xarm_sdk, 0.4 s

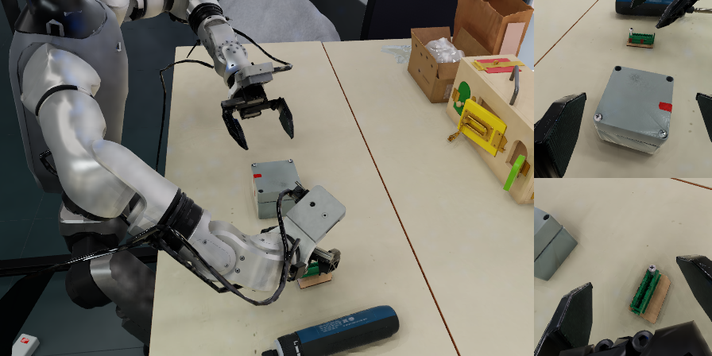R 324 -243 67, 49 65 -58, 80 -61 -1, 69. L 278 -43 111, 31 -87 -39, -94 -34 2, 78. Camera 224 -698 580, 6 76 -65, 100 -8 1
right.set_servo_cartesian([324.5, -243.4, 67.3, -179.0, -54.3, 51.9])
right.set_gripper_position(738)
left.set_servo_cartesian([278.3, -42.6, 110.8, 177.3, -67.0, -67.3])
left.set_gripper_position(834)

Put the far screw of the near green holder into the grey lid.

right.set_servo_cartesian([333.6, -257.0, 66.3, -179.1, -54.9, 48.9])
right.set_gripper_position(747)
left.set_servo_cartesian([278.4, -42.5, 110.6, 177.3, -66.9, -67.3])
left.set_gripper_position(841)
